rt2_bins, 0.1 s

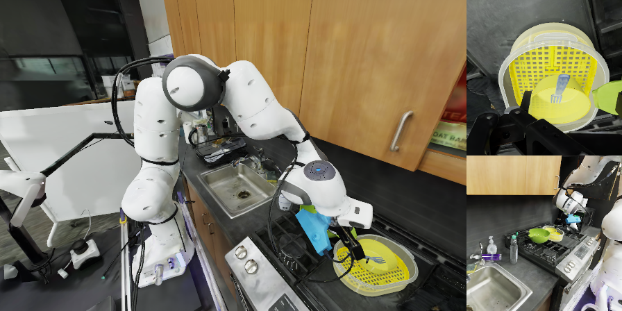R 495 -339 204, 41 -16 -90, 36 93 0, 88. Camera 3 -529 763, 40 79 -46, 88 -47 -5

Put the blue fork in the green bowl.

0 129 128 126 128 128 128 11
